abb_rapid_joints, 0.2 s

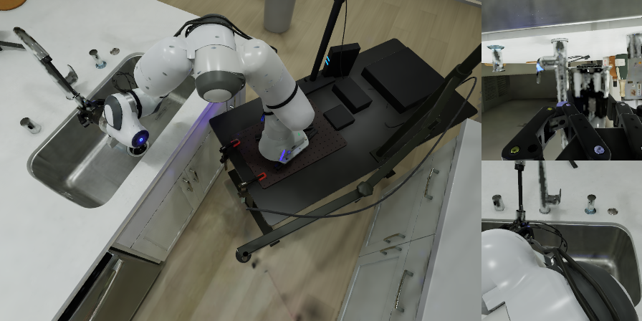R joints 0 29 -27 -112 -120 139 154, 629 -415 353, 42 -88 -23, 91 42 5, 41. Camera 414 448 1230, -21 -38 -90, -88 48 0
MoveAbsJ [-0.1,28.8,-27.1,-111.9,-120.0,139.0,154.2], vmax, fine, tool0;
g_MoveTo 40.7;

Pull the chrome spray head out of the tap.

MoveAbsJ [-0.4,30.0,-26.2,-112.6,-121.7,138.5,156.7], vmax, fine, tool0;
g_MoveTo 8.9;
